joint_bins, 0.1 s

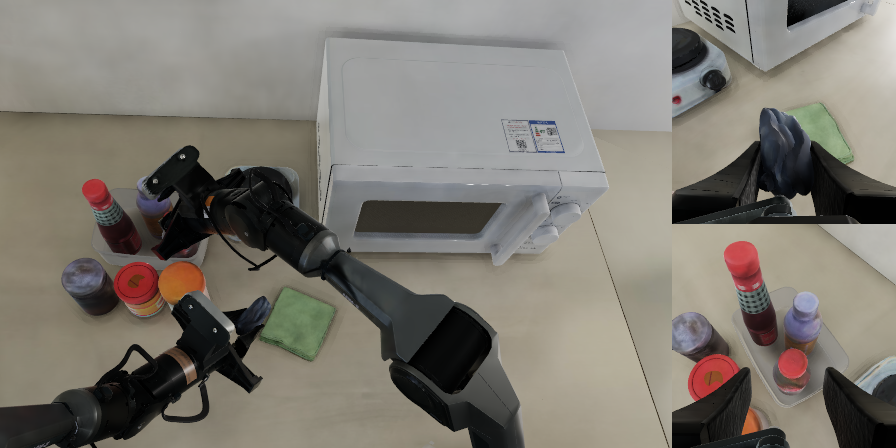R joints 44 121 -107 9 36 -11, 392 138 202, 41 55 -72, 79 -61 -2, 51. L joints -48 92 -20 -2 -36 0, 249 40 110, 60 -61 -53, -71 -70 0, 29. Camera 0 -4 881, 48 -11 -87, -5 -99 10

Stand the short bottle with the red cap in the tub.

129 117 142 124 120 133 131 126 136 122 128 125 128 0
